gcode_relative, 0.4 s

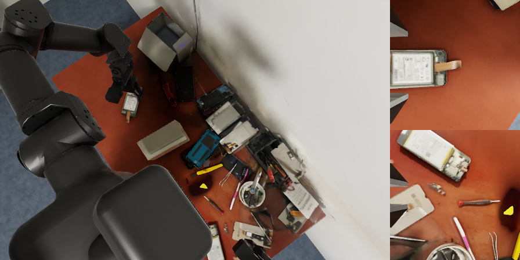R 168 -308 128, -4 28 -96, 99 16 0, 23. L 140 441 58, -26 -23 -94, -64 77 0, 74. Camera 187 28 1048, 10 13 -99, 81 -59 0

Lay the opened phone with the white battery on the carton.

T1 G91 G1 X0.0 Y0.0 Z0.0 A0.0 B0.0 C0.0 S24.2
T2 G91 G1 X-1.1 Y5.5 Z-6.6 A0.0 B0.6 C1.3 S73.8
